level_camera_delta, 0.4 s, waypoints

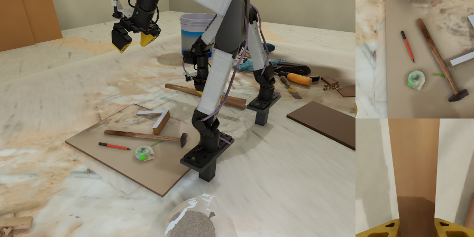R 130 575 1292, 4 100 -3, 53 0 85, 21. L -142 224 854, -39 88 28, 60 1 80, 94. Camera 649, 0 49 87, 100 0 0

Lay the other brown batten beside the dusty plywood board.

R410500400503507505479 L500500500500500500501
